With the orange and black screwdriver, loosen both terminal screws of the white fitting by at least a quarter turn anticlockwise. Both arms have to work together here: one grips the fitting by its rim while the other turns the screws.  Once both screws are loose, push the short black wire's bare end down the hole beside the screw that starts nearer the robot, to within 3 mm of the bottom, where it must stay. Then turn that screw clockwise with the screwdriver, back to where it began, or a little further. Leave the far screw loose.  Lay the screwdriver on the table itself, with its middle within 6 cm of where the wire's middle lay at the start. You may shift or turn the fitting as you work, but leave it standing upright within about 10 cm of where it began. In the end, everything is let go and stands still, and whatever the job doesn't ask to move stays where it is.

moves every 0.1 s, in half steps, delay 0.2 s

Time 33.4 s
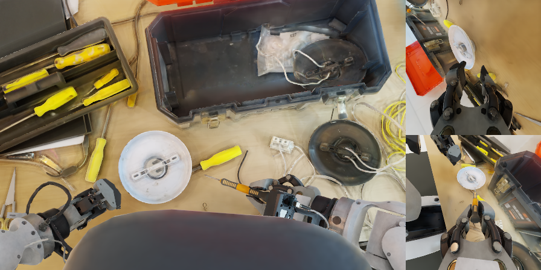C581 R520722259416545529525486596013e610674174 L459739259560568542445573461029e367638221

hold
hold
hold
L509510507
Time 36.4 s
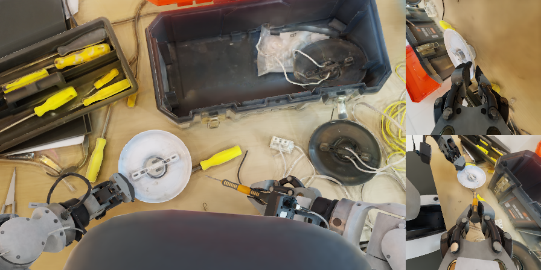C581 R520722259416546529525486596013e612672175 L465746264560568543445573460006e371647226

Re513490513 L490492523502526500495
L486496527502532500495
R498502502 L482496531504534502495
R498502502 L484496531504536500495
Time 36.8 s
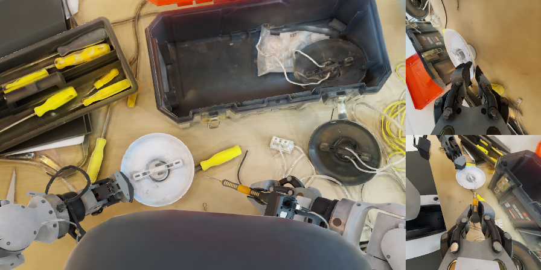C581 R520722259416546529525486596013e613672176 L465745265567568530439573470006e370645227

R486510507496500500490 L488496531502536500495
R475518510492502501490 L490498533502536500495
R459522517492504503490 L498496532502536500495
R449526520490502503490e468544530 L496500534504534500495
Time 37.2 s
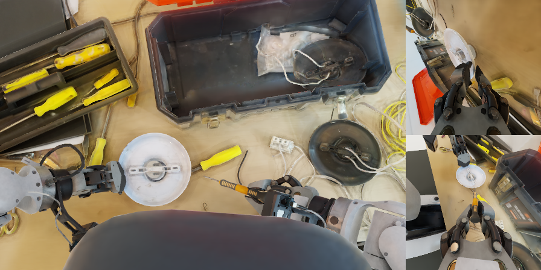C581 R518724260416547528525488596013e610675177 L462745269573568511433574487006e371644231

R445528520490502505490e466544534 L500498532504534498495
R453524521492504503490 L498500528502532500495
R469518514494502502490 L500498522502520500495
R475512512 L501500518502512500495
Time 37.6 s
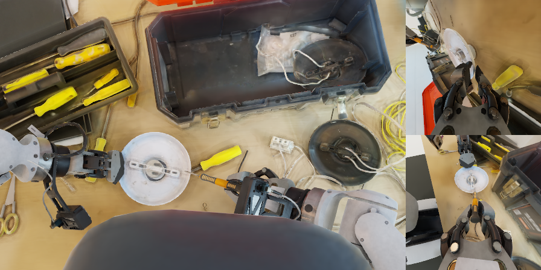C581 R509729263416547526527495596013e604683181 L462745273573568493433574504006e374647236

R477514510498502500490 L501504510500512500495
R476514508 L501502510502510500495e509516507
R484510505 L501500508502506500495e504512500
R488508505 L502502502
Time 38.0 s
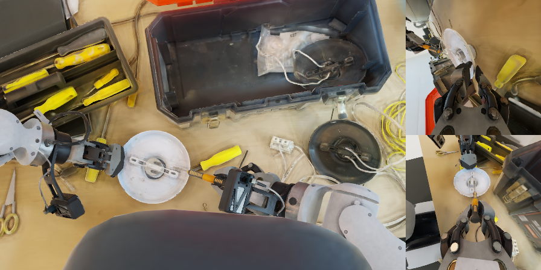C581 R504731265415547526528497596013e600687184 L461746275572568487433573510006e377648239

R490510505e501502516
R490510505e503500516
R492508505
R494508504 L500502502
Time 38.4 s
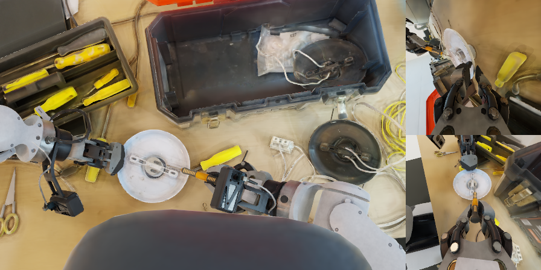C581 R501733266415547526528497596013e598688185 L461746275572568487433574511006e377650239

R492506505
R492508505
R494506502
R498504500
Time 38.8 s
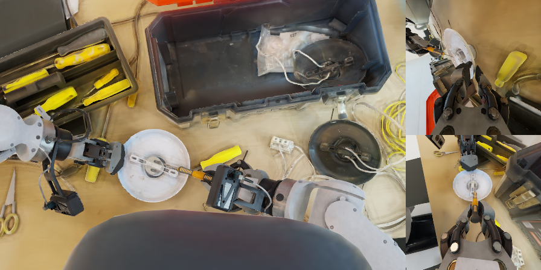C581 R500733266415546526528497596013e598689186 L461746276572568487433574511006e377650239

hold
hold
hold
hold
hold
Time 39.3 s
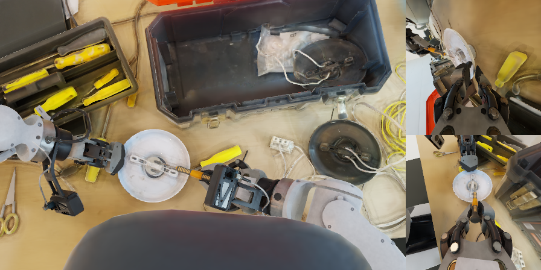C581 R499734267415546526528497596013e597689186 L461746276572568487433574511006e377650239

hold
hold
hold
R496504502
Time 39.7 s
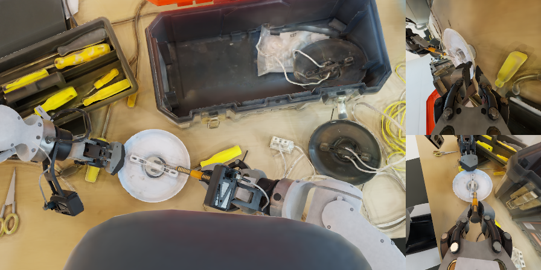C581 R499734267416547526528497596013e597689187 L461746276572568487433574511006e377650239

R492506503498502500490
R492504503
R492502501
R494502502
R494502502
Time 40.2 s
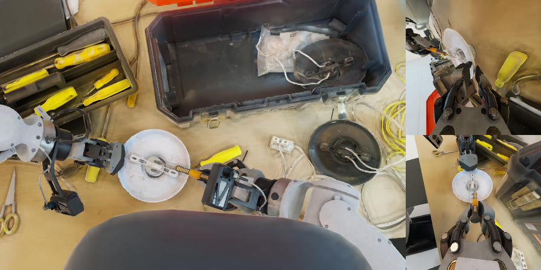C581 R498735267416547526529497596013e596690187 L461746276572568487433574511006e377650239

R494502502
R496502502
R496502502
hold
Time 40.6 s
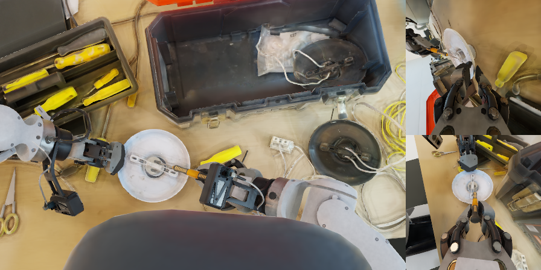C581 R497735267416547526529498596013e596690187 L461746276572568487433574511006e377650239

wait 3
R498502498
R500500496
R500500496
R500500496
R500500496
R500500494
R500500496
R498502496
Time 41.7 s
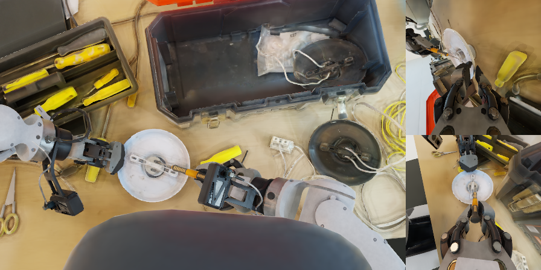C581 R497735267416547527529497596013e595691187 L461746276572568487433574511006e377650239

R500502500
R500502502
hold
hold
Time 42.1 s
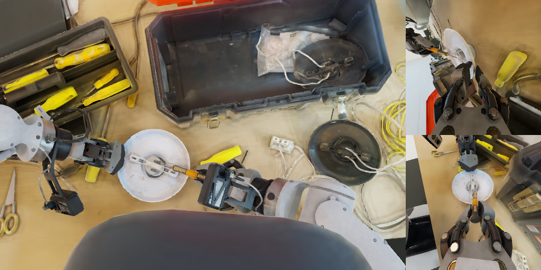C581 R497736267416547527529497596013e595691187 L461746276572568487433574511006e377650239

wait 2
R498498502
R498498504
hold
R500502502
hold
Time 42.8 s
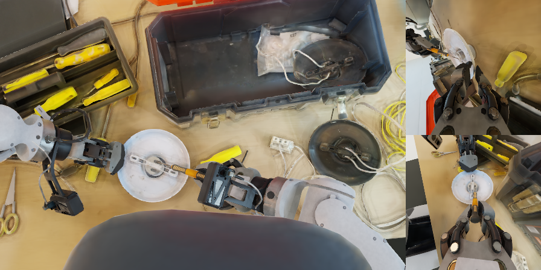C581 R497735267416547527529498596013e595691187 L461746276572568487433574511006e377650239

hold
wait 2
R500500500498500502490
R500500500494502502490
R500500502498502502490
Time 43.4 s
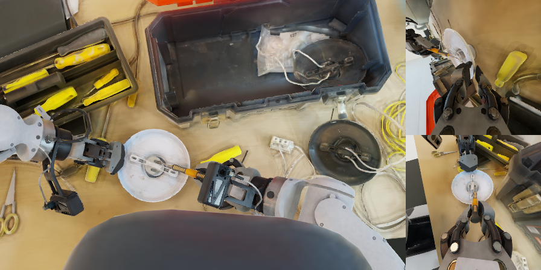C581 R497736267416547526529498596013e595691188 L461746276572568487433574511006e377650239

R498500502504498500490
R498500500518490495490
R498500500527484490490
R500498498531482490490
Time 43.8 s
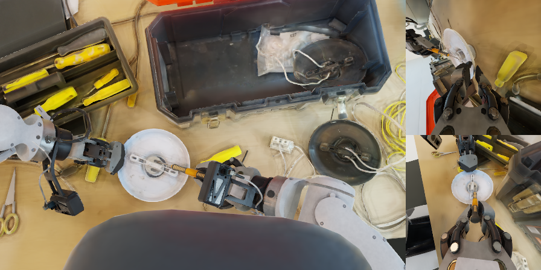C581 R497736268416547526528496596013e595691188 L461746276572568487433574511006e377650239

R500498498531482490490
R500498498531482488490
R500498498531480488490
R500498498518488495490
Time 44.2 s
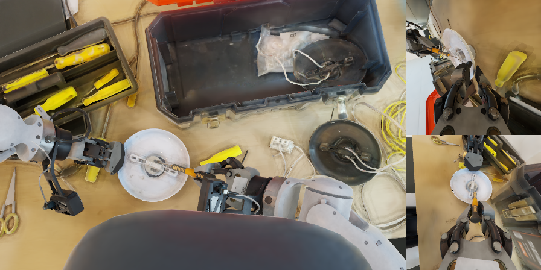C581 R497736268416548527513470594013e598689190 L461746276572568487433574511006e377650239

hold
hold
hold
hold
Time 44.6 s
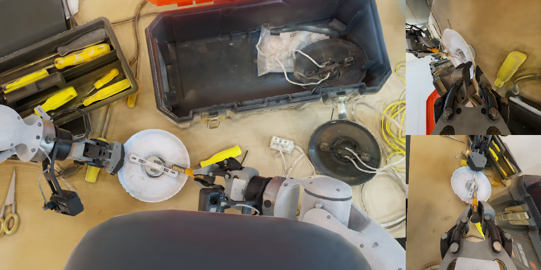C581 R497736268416548526507462592013e599689192 L461746276572568487433574511006e377650239

R500498500486508505490
R498496500475516512490
R498498500477516510490
R498500500480512507490
R498500500500500500490
R500500500518490495490
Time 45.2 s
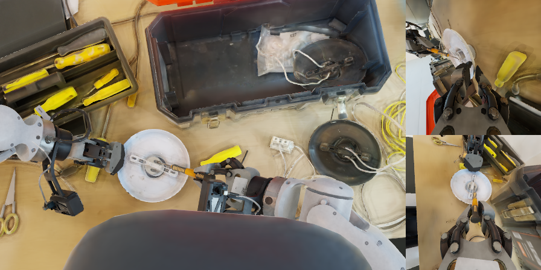C581 R497735268416547526518478596013e598689190 L461746276572568487433574511006e377650239

R500500500524486492490
R500500500524486492490
R500502500525484490490
R500502500529482490490
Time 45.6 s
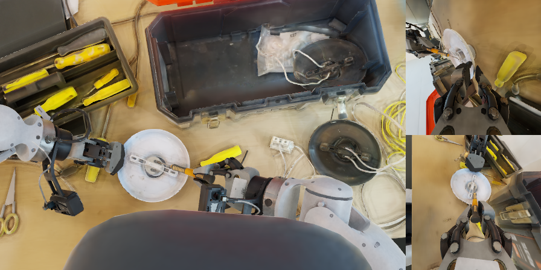C581 R497736268416547526508463593013e599689191 L461746276572568487433574511006e377650239

R500500500533480488490
R502500500535480485490
R502500500537478485490
R502500500539478487490
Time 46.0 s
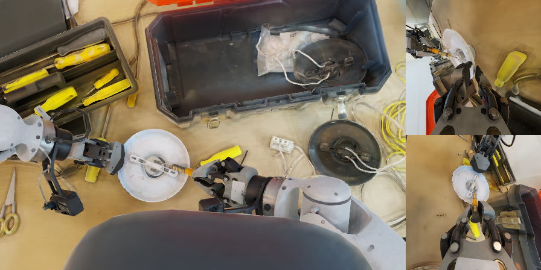C581 R497736268416548526492443581013e602687195 L461746276572568487433574511006e377650239

R502500500539478487490
R500500500539476485490
R500500500539476485490
R500500500539476485490
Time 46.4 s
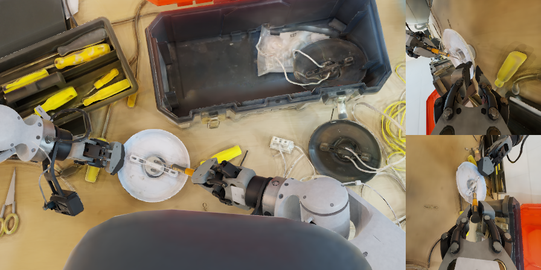C581 R497736268417549526474424559013e604684198 L461746276572568487433574511006e377650239

R500500500523486490490
R500500500506496498490
hold
hold
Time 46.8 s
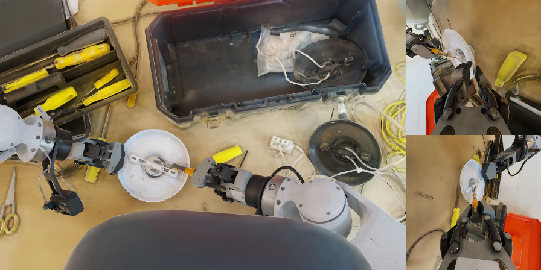C581 R497736268417550526463417542013e606683201 L461746276572568487433574511006e377650239

R500498498486506507490
R500498498473510514490
R498498498475510512490
R498500498482510507490
R498500498500502500490
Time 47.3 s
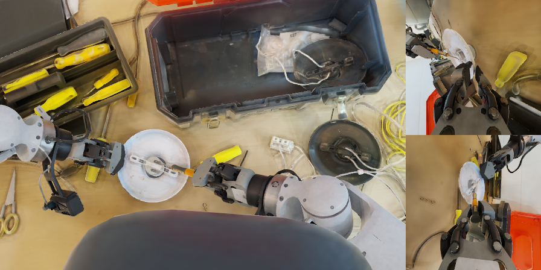C581 R497736268415548523471422555013e606683200 L461746276572568487433574511006e377650239

R498500500516492495490
R500500500524486492490
R500500502524484492490
R500502502527484490490
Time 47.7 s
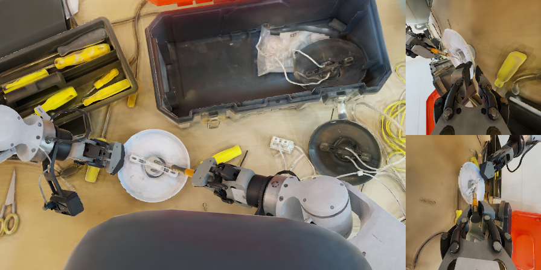C581 R497736268416548524468419550013e606683200 L461746276572568487433574511006e377650239

R500502502529482488490
R500500500533480488490
R500500500535478487490
R500500498535478487490
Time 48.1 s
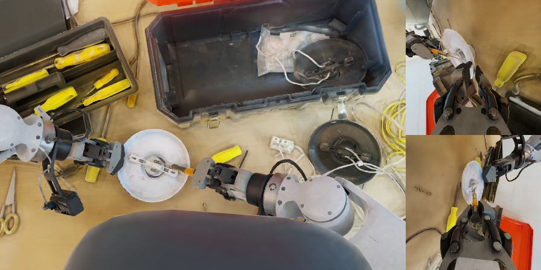C581 R497736269416550523456414524013e607681203 L461746276572568487433574511006e377650239

R500500498537478487490
R500500500537478485490
R500500500537478485490e514476531
R500500500533480488490e515474535
